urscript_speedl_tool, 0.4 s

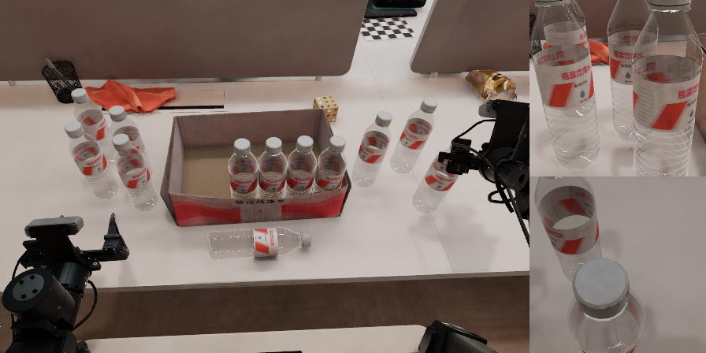R 391 472 450, 11 59 80, 99 1 -15, 54. L -318 560 352, -8 8 99, 100 0 8, 87. Camera 714, 1 77 64, 100 -1 0

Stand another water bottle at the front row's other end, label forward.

speedl(in_tool([0.002, 0.000, 0.023, 0.00, 0.00, 0.00]), a=5) # right
rq_move(95) # right
speedl(in_tool([0.000, 0.000, 0.000, 0.00, 0.00, 0.00]), a=5) # left
rq_move(0) # left
